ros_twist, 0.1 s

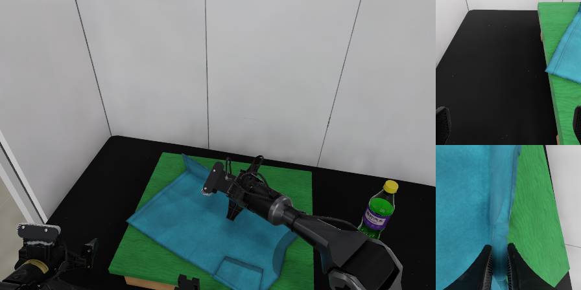R 330 -37 198, 63 9 -77, 75 -30 59, 12. L 107 316 204, 86 7 -51, 6 -100 -2, 101. Camera -265 -93 877, 74 15 -66, 19 -98 0

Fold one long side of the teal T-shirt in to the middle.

right_twist: {linear: {x: -0.027, y: 0.013, z: -0.023}, angular: {x: -0.06, y: -0.03, z: 0.05}}
right_gripper: {position: 0.000}
left_twist: {linear: {x: 0.000, y: 0.000, z: 0.000}, angular: {x: 0.00, y: 0.00, z: 0.00}}
left_gripper: {position: 0.101}
